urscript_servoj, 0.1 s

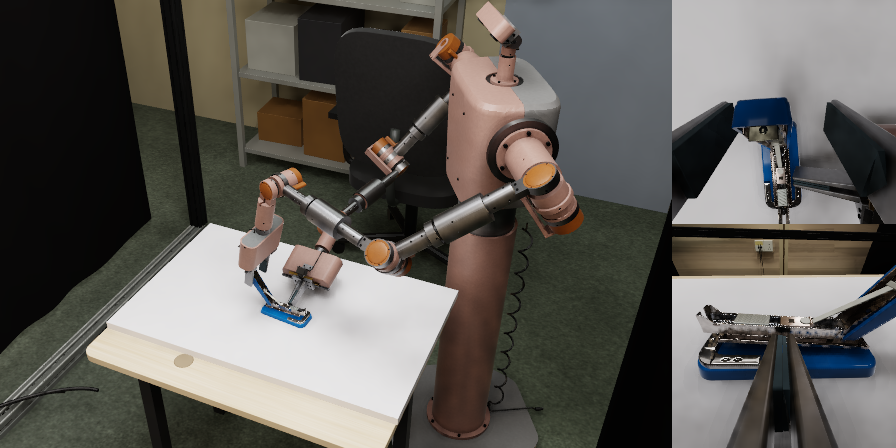R joints 131 -93 -144 -53 75 19 -48, 543 128 25, 51 79 -34, 84 -54 1, 0. L joints -146 -96 149 -58 -41 84 -15, 635 95 99, 16 -14 -98, -59 -80 2, 57. Camera 586 1622 1294, -9 -82 -56, -99 11 0
servoj([2.2938, -1.6170, -2.5176, -0.9304, 1.3170, 0.3300, -0.8327]) # right
rq_move(255) # right
servoj([-2.5449, -1.6746, 2.6029, -1.0066, -0.7181, 1.4581, -0.2638]) # left
rq_move(70) # left

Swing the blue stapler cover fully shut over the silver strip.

servoj([2.2947, -1.6157, -2.5066, -0.9339, 1.2842, 0.3515, -0.8084]) # right
servoj([-2.5864, -1.7214, 2.6218, -0.8911, -0.7395, 1.4410, -0.2445]) # left
rq_move(74) # left
